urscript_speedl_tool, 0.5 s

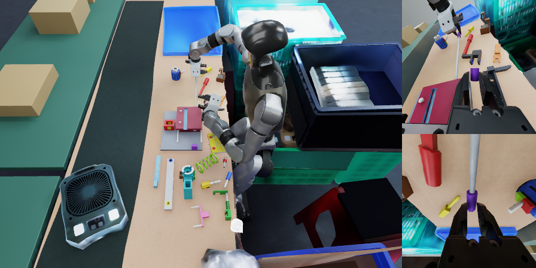R -22 915 1132, 0 97 26, -100 0 1, 16. L 35 888 858, -7 42 90, 94 34 -9, 15. Camera 948, 0 79 61, 100 0 0

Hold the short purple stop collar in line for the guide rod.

speedl(in_tool([0.000, 0.000, 0.000, 0.00, 0.00, 0.00]), a=5) # right
rq_move(255) # right
speedl(in_tool([-0.001, 0.003, 0.009, 0.00, 0.03, 0.02]), a=5) # left
rq_move(255) # left
